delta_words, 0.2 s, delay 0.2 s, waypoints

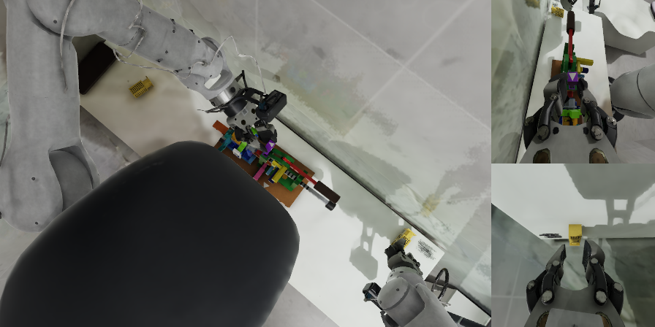R 407 940 -58, 35 86 38, -74 0 67, 32. L 50 830 199, 61 49 -63, -59 -25 -77, 16. Camera 994, 0 98 18, 100 0 0

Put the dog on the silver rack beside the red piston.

R right 1 up 1 away 1 tipaway 0 open 1 L left 1 down 6 tipaway 0 close 16
